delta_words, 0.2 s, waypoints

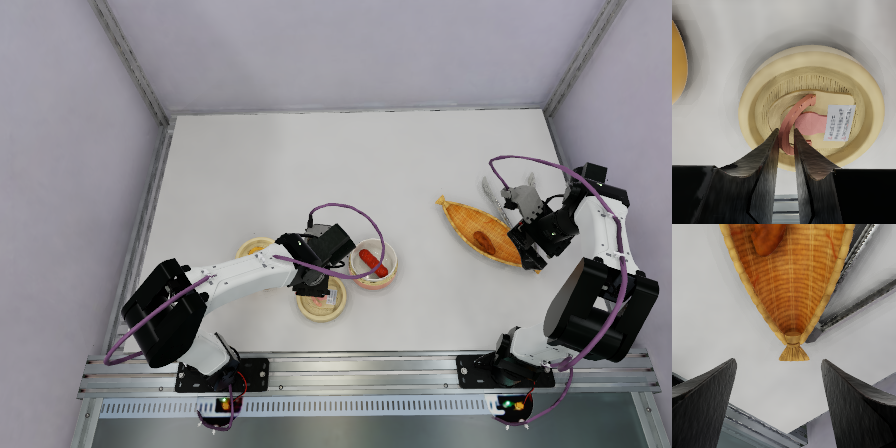R 422 870 409, -21 96 20, 74 3 67, 70. L -74 926 349, 1 95 33, 99 3 -11, 11. Camera 968, -2 87 49, 100 2 0

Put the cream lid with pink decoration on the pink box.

R right 1 away 3 tipaway 1 L right 6 up 12 away 3 cw 1 tipright 1 close 11
